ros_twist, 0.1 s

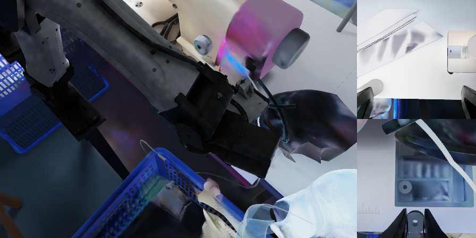R 192 -508 50, 51 1 -86, 0 -100 -1, 19. L 274 211 297, 45 1 -89, 4 -100 0, 98. Camera -27 -598 559, 30 33 -89, 71 -70 -2

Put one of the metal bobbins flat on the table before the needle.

right_twist: {linear: {x: 0.000, y: 0.000, z: 0.000}, angular: {x: 0.00, y: 0.00, z: 0.00}}
right_gripper: {position: 0.015}
left_twist: {linear: {x: 0.000, y: 0.000, z: 0.000}, angular: {x: 0.00, y: 0.00, z: 0.00}}
left_gripper: {position: 0.098}
